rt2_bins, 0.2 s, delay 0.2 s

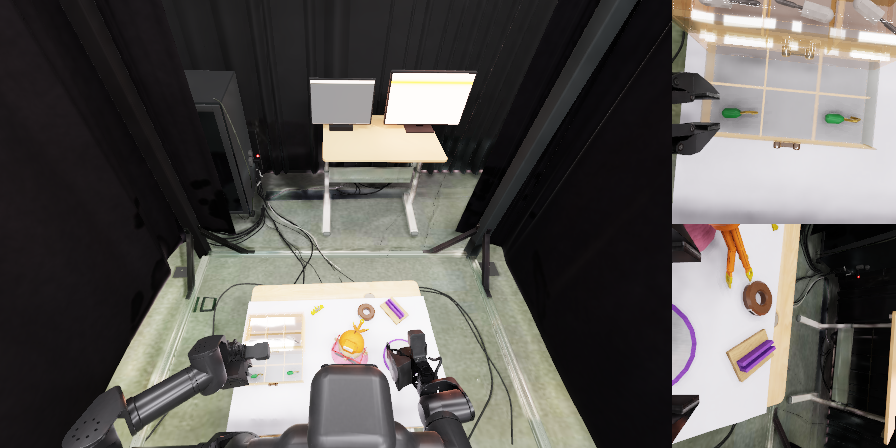R 364 -237 151, 82 8 -57, 12 -99 3, 105. L 296 325 77, 3 -17 -99, -100 -9 -1, 22. Camera -42 38 1211, 68 -4 -73, -3 -100 2

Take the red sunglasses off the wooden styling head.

0 128 128 128 128 128 128 0 128 109 125 128 96 114 202
